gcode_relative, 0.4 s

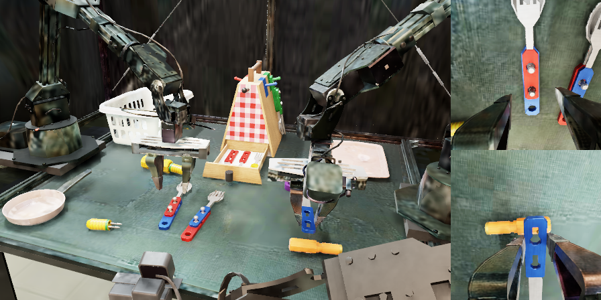R -180 -213 78, -8 3 -100, -18 98 4, 21. L -122 69 60, 0 -1 -100, 17 -99 1, 43. Camera -727 -251 432, 87 29 -40, 32 -95 0

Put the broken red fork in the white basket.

T1 G91 G1 X0.0 Y0.3 Z-0.1 A0.2 B0.1 C0.0 S0.0
T2 G91 G1 X0.0 Y-0.6 Z-0.8 A0.0 B0.0 C0.0 S42.4
